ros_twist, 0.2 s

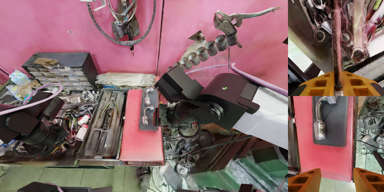R 235 -67 179, 26 24 -93, 2 -97 -24, 39. L 165 325 114, 5 21 -98, 78 -61 -9, 9. Camera 57 1 557, 61 1 -79, 1 -100 -1

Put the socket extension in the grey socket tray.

right_twist: {linear: {x: 0.000, y: 0.000, z: 0.000}, angular: {x: 0.00, y: 0.00, z: 0.00}}
right_gripper: {position: 0.040}
left_twist: {linear: {x: 0.063, y: -0.239, z: 0.008}, angular: {x: -0.02, y: -0.09, z: -1.38}}
left_gripper: {position: 0.000}
